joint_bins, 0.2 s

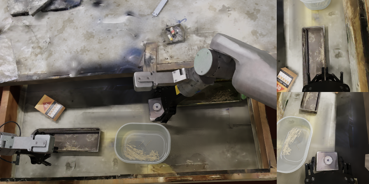R joints 71 13 -98 -62 41 17 47, 431 90 34, -11 59 -80, 98 18 0, 70. L joints -64 91 97 -94 -20 -11 -53, 297 396 23, 9 -41 -91, -100 -1 -10, 2. Camera 145 1 845, 37 17 -91, 6 -99 -16

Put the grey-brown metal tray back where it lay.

132 137 129 117 129 132 129 255 126 131 125 125 127 130 123 0
